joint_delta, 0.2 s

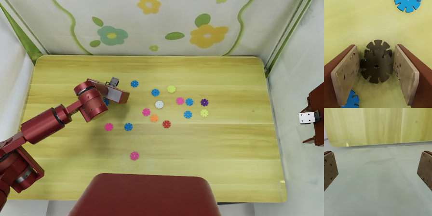R joints 58 102 68 98 -147 -47 59, 348 -406 270, 2 -1 -100, 100 -2 2, 74. L joints 28 84 -25 -72 -32 73 -38, 547 186 32, 40 -15 -91, -34 -94 0, 32. Camera 120 -11 930, 38 1 -93, 4 -100 0

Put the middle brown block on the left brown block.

R501501501505502503499500 L497505502518495486511493
